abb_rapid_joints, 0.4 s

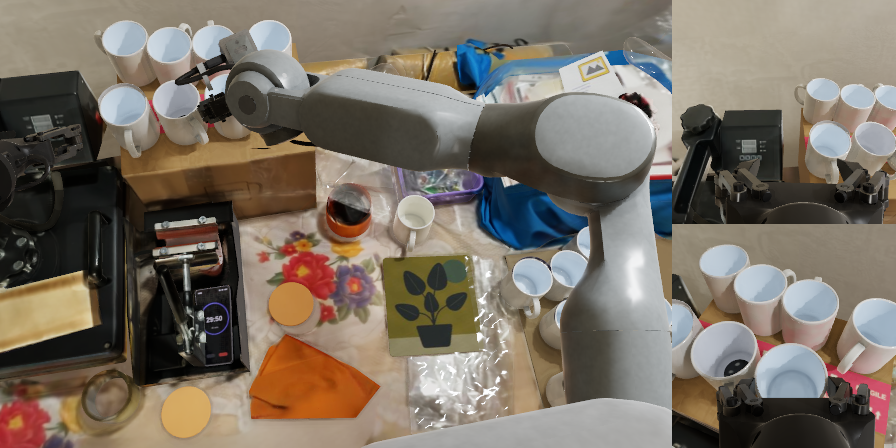R joints 40 78 -78 71 136 -29 40, 711 93 340, 60 25 -76, 37 -93 0, 76. L joints 97 25 -70 -107 -127 32 -33, 604 332 463, 77 -4 -64, -6 -100 0, 89. Camera 110 17 1087, 42 -7 -91, -18 -98 0
T_ROB_R: MoveAbsJ [40.2,77.8,-78.3,70.7,136.3,-28.8,40.4], vmax, fine, tool0;
T_ROB_R: g_MoveTo 76.3;
T_ROB_L: MoveAbsJ [96.7,24.9,-69.8,-106.6,-127.3,32.4,-33.0], vmax, fine, tool0;
T_ROB_L: g_MoveTo 88.6;

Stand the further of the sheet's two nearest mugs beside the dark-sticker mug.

T_ROB_R: MoveAbsJ [40.1,78.2,-79.8,70.4,136.4,-27.5,39.2], vmax, fine, tool0;
T_ROB_R: g_MoveTo 59.6;
T_ROB_L: g_MoveTo 89.4;
